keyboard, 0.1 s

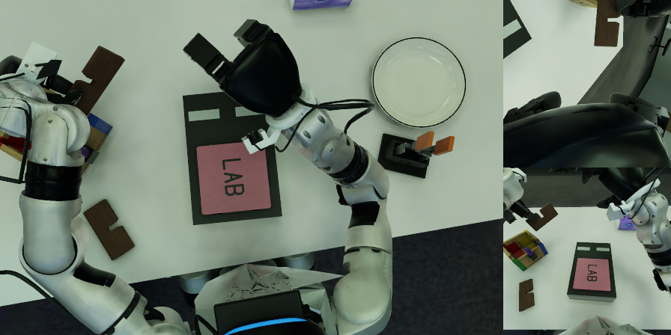R -54 492 204, -68 60 42, -62 -78 11, 55, tips -32 53 130, -33 116 124, -56 44 53. L -264 578 181, 56 81 19, -67 30 68, 7, tips 20 76 119, 26 95 121, 53 41 49. Camera 780, 0 99 12, 100 0 0

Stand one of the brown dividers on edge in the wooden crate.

R> w1 z6 L> a13 f5 s4 q1 j2 x7
